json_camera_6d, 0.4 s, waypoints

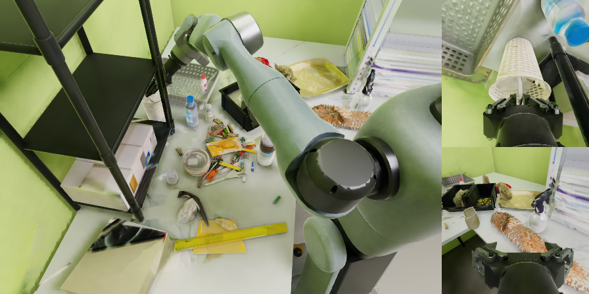R 597 -87 1002, -45 -20 87, 84 -41 35, 103. L -265 -194 1066, -69 59 43, 29 76 -58, 14. Camera 875, 0 -60 -80
{"right": {"position": [0.597, -0.087, 1.002], "rotation": [-0.283, -0.893, -0.351, 0.844, -0.406, 0.350], "gripper": 0.103}, "left": {"position": [-0.265, -0.194, 1.066], "rotation": [0.664, 0.272, 0.696, 0.293, 0.763, -0.577], "gripper": 0.014}}

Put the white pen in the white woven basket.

{"right": {"position": [0.597, -0.087, 1.002], "rotation": [-0.283, -0.893, -0.351, 0.844, -0.406, 0.350], "gripper": 0.103}, "left": {"position": [-0.265, -0.186, 1.075], "rotation": [0.668, 0.263, 0.696, 0.299, 0.762, -0.574], "gripper": 0.000}}
